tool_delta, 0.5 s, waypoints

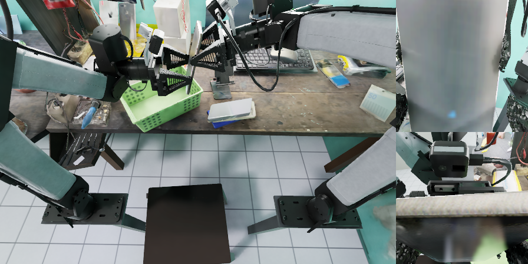R -6 300 401, -96 28 -4, 0 15 99, 77. L -28 341 391, 100 2 1, 2 -15 -99, 93. Camera 548, 0 86 51, 100 0 0

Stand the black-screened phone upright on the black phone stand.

R488511470476487519489 L524444408525490496501
